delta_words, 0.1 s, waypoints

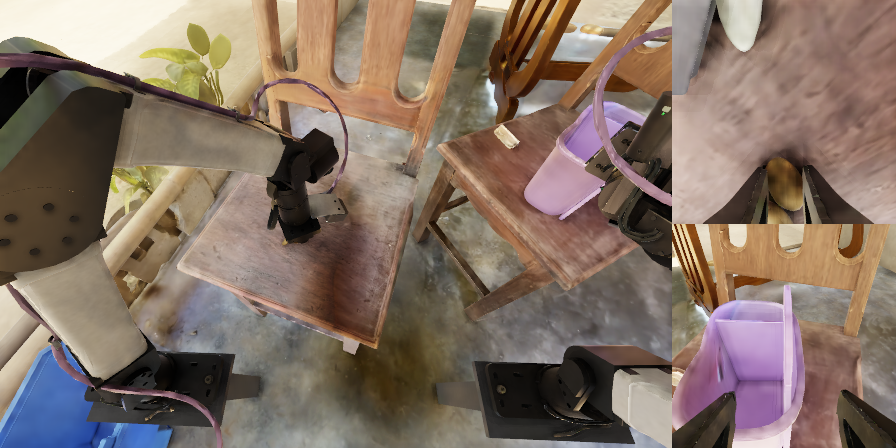R 445 293 289, 72 27 64, 67 -1 -75, 52. L -84 516 281, 0 100 0, 39 0 -92, 17. Camera 1034, -2 86 51, 100 2 0

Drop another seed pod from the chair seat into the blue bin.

R down 1 tipnear 1 open 1 L left 6 up 21 near 7 tipnear 1 tipleft 1 close 6
